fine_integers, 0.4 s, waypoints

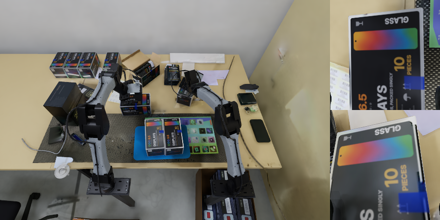R 597 -130 100, 73 -7 -68, -33 -91 -26, 98. L 467 223 145, 25 -41 -88, -97 -8 -24, 98. Camera -169 30 925, 57 1 -82, 2 -100 0
59725,-13048,10010,-27114,6380,-12034,9774,46660,22330,14548,21005,-20417,7325,9804

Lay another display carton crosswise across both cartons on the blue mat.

59463,-12779,9115,-27017,6360,-11746,9820,46660,22330,14549,21027,-20385,7319,9819
